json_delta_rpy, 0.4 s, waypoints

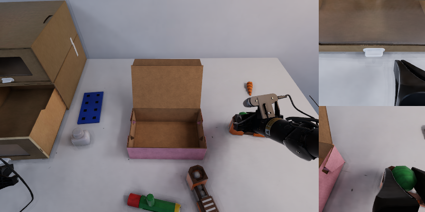R 382 -235 88, 77 17 -62, 21 -98 -1, 31. L 240 483 35, 74 3 -68, 4 -100 0, 0. Camera 10 31 575, 65 1 -76, -1 -100 -1

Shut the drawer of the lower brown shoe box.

{"right": {"position": {"x": 0.0, "y": -0.7, "z": 13.9}, "rotation": {"roll": 0.0, "pitch": -0.1, "yaw": 0.0}, "grip": 0.20}, "left": {"position": {"x": 0.0, "y": 0.1, "z": 0.0}}}
